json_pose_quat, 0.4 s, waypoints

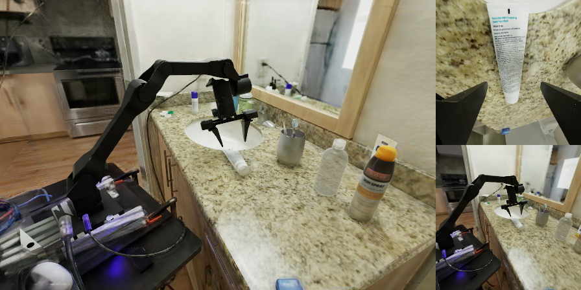R 421 -184 78, -5 -37 -93, 78 -59 19, 75. Camera -91 -579 392, 66 60 -46, 68 -73 2
{"arm": {"position": [0.421, -0.184, 0.078], "rotation": [0.159, 0.886, 0.423, -0.103], "gripper": 0.075}}

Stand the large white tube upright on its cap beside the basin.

{"arm": {"position": [0.418, -0.198, 0.042], "rotation": [0.137, 0.875, 0.444, -0.138], "gripper": 0.074}}
